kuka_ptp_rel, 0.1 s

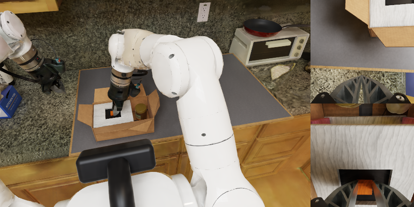R joints 51 -97 -73 -72 -74 -10 -65, 468 28 148, -1 26 -97, -100 -2 0, 21. L joints -51 -66 66 -62 -72 5 -76, 531 208 230, 15 -25 -96, -99 -2 -15, 0. Camera -118 -31 735, 71 -14 -69, -19 -98 0

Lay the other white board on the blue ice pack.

R: PTP_REL {A1 0.56, A2 0.03, A3 0.01, A4 0.68, A5 -0.07, A6 -0.34, A7 -1.35}
R: GRIP(30.2)
